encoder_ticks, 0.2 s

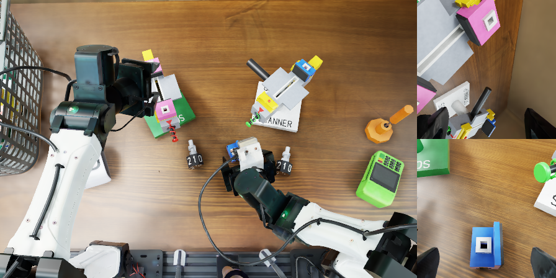R joints 54 82 20 21 28 21, 253 -37 64, 77 27 -57, 34 -94 1, 77. L joints -5 80 65 -32 20 -90, 383 158 223, 62 -40 -67, 71 -7 70, 61. Camera 30 32 906, 30 1 -95, 0 -100 -1
2660,2979,2277,2293,2362,2285,77,1991,2956,2789,1687,2271,1019,61

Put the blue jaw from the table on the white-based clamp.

2660,2979,2277,2292,2362,2285,78,1949,3021,2871,1668,2290,1041,62
